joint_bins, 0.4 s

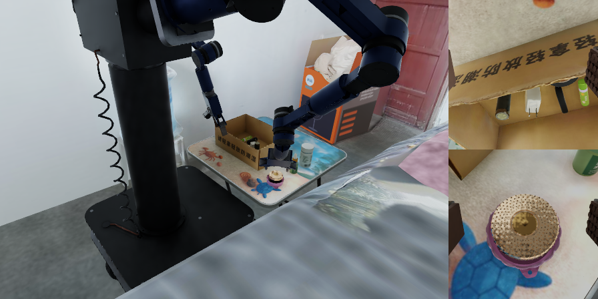R joints -52 63 -82 -16 27 92, 381 -190 77, 48 42 -77, 65 -76 -1, 73. L joints 27 84 -79 133 -60 -76, 321 78 157, 26 -10 -96, 34 94 0, 74. Camera -423 -823 786, 55 65 -53, 76 -65 0

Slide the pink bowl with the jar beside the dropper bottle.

123 77 68 124 138 128 255 128 128 128 128 128 128 254
